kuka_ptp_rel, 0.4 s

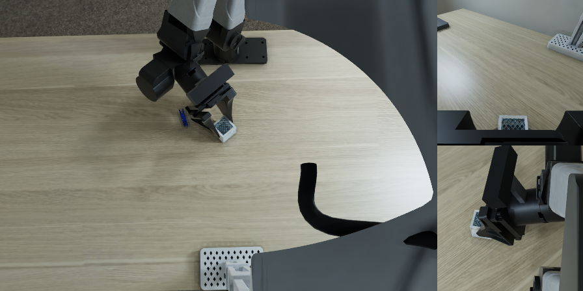R joints -43 69 19 -29 -61 -75, 203 -14 24, 67 57 -48, 65 -76 -2, 35. Camera 469 -27 769, -29 0 -96, 3 100 -1

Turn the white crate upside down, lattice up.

PTP_REL {A1 0.10, A2 -0.17, A3 -0.08, A4 0.22, A5 -0.13, A6 -0.02}
GRIP(61.0)
